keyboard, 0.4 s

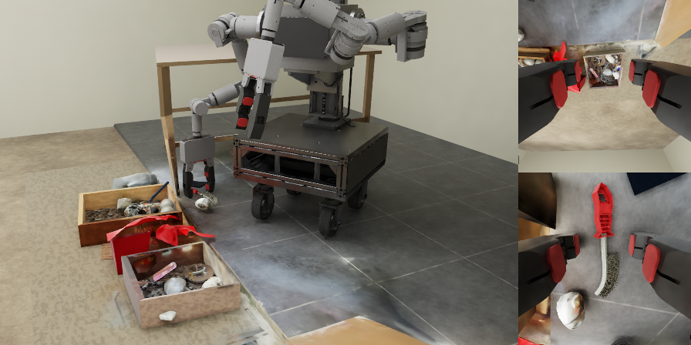R -305 930 2262, -1 100 -1, 78 1 63, 106. L -38 404 1516, -22 97 -10, 34 -2 -94, 106. Base. Camera 949, 0 34 94, 100 0 0

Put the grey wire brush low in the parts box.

R> d22 r3 s12 q2 x1
